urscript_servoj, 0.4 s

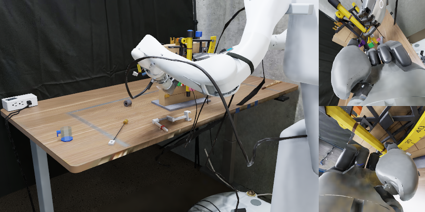R joints -19 -49 -82 -140 -134 24 43, 451 51 190, 99 -15 7, -15 -99 1, 19, tips -78 -148 222, -76 -176 223, -38 -138 130, -17 -140 127, 0 -149 119. L joints 69 40 -23 -111 -91 78 2, 414 195 210, 15 -95 28, 10 -27 -96, 12, tips -51 160 216, -53 182 218, -22 149 125, -2 151 121, 15 158 110. Camera -520 1135 496, 69 -64 -32, -68 -73 0
servoj([-0.3239, -0.8495, -1.4373, -2.4347, -2.3405, 0.4273, 0.7478]) # right
rq_move(203) # right
set_thumb([-0.078, -0.148, 0.222]) # right
set_index([-0.076, -0.176, 0.223]) # right
set_middle([-0.038, -0.138, 0.130]) # right
set_ring([-0.017, -0.140, 0.127]) # right
set_little([0.000, -0.149, 0.119]) # right
servoj([1.2069, 0.6969, -0.3992, -1.9343, -1.5814, 1.3640, 0.0294]) # left
rq_move(224) # left
set_thumb([-0.051, 0.160, 0.216]) # left
set_index([-0.053, 0.182, 0.218]) # left
set_middle([-0.022, 0.149, 0.125]) # left
set_ring([-0.002, 0.151, 0.121]) # left
set_little([0.015, 0.158, 0.110]) # left

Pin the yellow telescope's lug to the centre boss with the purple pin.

rq_move(255) # right
set_thumb([-0.079, -0.148, 0.222]) # right
servoj([1.2287, 0.8199, -0.3349, -2.0959, -2.1515, 1.1756, 0.5418]) # left
rq_move(255) # left
set_thumb([-0.051, 0.159, 0.216]) # left
